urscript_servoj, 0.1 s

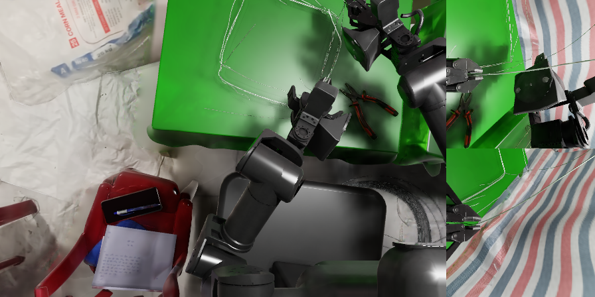R joints -31 -14 34 -79 -17 35 5, 659 -52 166, 79 40 -46, 52 -84 16, 5. L joints 6 11 -24 -130 16 63 5, 441 13 166, 73 -44 -52, -48 -87 6, 3. Camera 228 262 1165, 6 0 -100, 0 -100 0
servoj([-0.5376, -0.2455, 0.5879, -1.3731, -0.3003, 0.6122, 0.0825]) # right
rq_move(244) # right
servoj([0.1001, 0.1888, -0.4118, -2.2773, 0.2856, 1.1080, 0.0865]) # left
rq_move(247) # left

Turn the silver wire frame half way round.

servoj([-0.5845, -0.2269, 0.6279, -1.2748, -0.3237, 0.5591, 0.0661]) # right
rq_move(255) # right
servoj([0.0755, 0.1884, -0.4396, -2.2303, 0.3375, 1.0682, 0.1350]) # left
rq_move(255) # left
